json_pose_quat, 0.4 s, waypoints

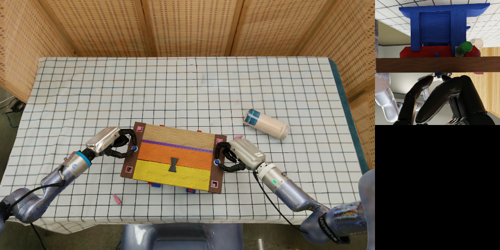R 359 -121 162, -26 90 -35, 96 29 3, 16, tips -20 101 104, -40 118 133, -40 85 90, -52 87 72, -66 87 59. L 401 148 162, -19 -93 -32, 98 -21 1, 16, tips 14 98 105, 39 114 134, 33 85 81, 45 87 64, 61 89 53. Camera 204 -32 850, 37 1 -93, 1 -100 -1
{"right": {"position": [0.359, -0.121, 0.162], "rotation": [0.450, -0.484, -0.666, -0.346], "gripper": 0.016, "thumb": [-0.020, 0.101, 0.104], "index": [-0.040, 0.118, 0.133], "middle": [-0.040, 0.085, 0.090], "ring": [-0.052, 0.087, 0.072], "little": [-0.066, 0.087, 0.059]}, "left": {"position": [0.401, 0.148, 0.162], "rotation": [0.369, 0.633, 0.510, -0.450], "gripper": 0.016, "thumb": [0.014, 0.098, 0.105], "index": [0.039, 0.114, 0.134], "middle": [0.033, 0.085, 0.081], "ring": [0.045, 0.087, 0.064], "little": [0.061, 0.089, 0.053]}}

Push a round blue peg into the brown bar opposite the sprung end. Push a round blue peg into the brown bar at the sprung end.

{"right": {"position": [0.359, -0.119, 0.174], "gripper": 0.024}, "left": {"position": [0.401, 0.147, 0.174], "rotation": [0.369, 0.632, 0.511, -0.451], "gripper": 0.023}}
